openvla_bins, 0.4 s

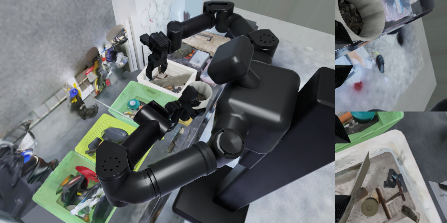R -64 -204 1134, -8 46 88, 79 -51 34, 78. L 160 -22 969, 66 -12 74, 57 72 -40, 33. Camera 998, 0 -55 -83

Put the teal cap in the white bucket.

68 178 101 134 91 78 218 104 154 103 121 113 117 82
